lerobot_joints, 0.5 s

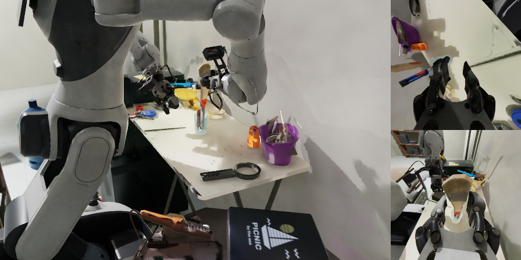R joints 10 -44 -51 -92 -41 -25 -53, 348 -54 235, -3 100 -9, 100 4 6, 48. L joints 19 -35 22 -119 105 -17 -8, 249 50 98, 12 -66 -74, -55 57 -60, 28. Camera -223 -1046 536, 43 81 -41, 88 -47 0
{"right_j1.pos": 9.9, "right_j2.pos": -44.3, "right_j3.pos": -51.0, "right_j4.pos": -92.2, "right_j5.pos": -40.8, "right_j6.pos": -24.6, "right_j7.pos": -53.2, "right_grip.pos": 39, "left_j1.pos": 19.0, "left_j2.pos": -35.4, "left_j3.pos": 22.4, "left_j4.pos": -119.5, "left_j5.pos": 104.8, "left_j6.pos": -16.7, "left_j7.pos": -7.9, "left_grip.pos": 23}

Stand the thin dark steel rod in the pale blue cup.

{"right_j1.pos": 9.8, "right_j2.pos": -44.4, "right_j3.pos": -51.0, "right_j4.pos": -92.2, "right_j5.pos": -40.6, "right_j6.pos": -24.5, "right_j7.pos": -52.9, "right_grip.pos": 23, "left_j1.pos": 14.1, "left_j2.pos": -40.1, "left_j3.pos": 24.5, "left_j4.pos": -123.1, "left_j5.pos": 113.7, "left_j6.pos": -33.5, "left_j7.pos": -10.7, "left_grip.pos": 23}
